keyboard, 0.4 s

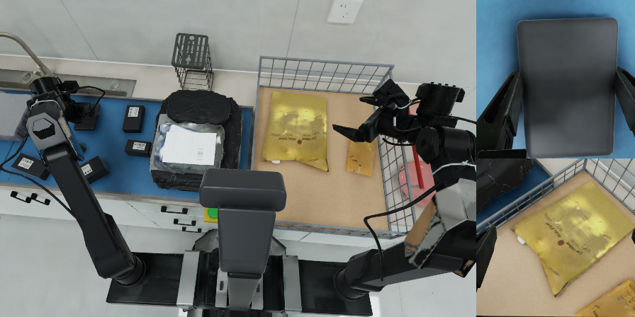R 278 586 383, -61 50 61, 71 1 70, 106. L -547 855 560, 1 87 50, 100 -1 0, 68. Camera 936, 0 91 41, 100 0 0

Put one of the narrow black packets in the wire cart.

L> d19 r37 s2 k1 e2 x41
